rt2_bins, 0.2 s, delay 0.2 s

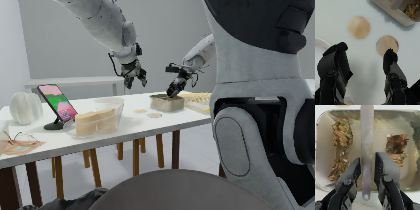R 420 -5 65, -14 70 -70, 98 20 0, 21. L 360 210 146, 48 -48 -74, -67 -74 5, 50. Camera -381 539 246, 84 -49 -23, -50 -87 0

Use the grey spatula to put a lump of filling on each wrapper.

0 128 128 128 129 128 128 240 134 137 135 124 123 121 71
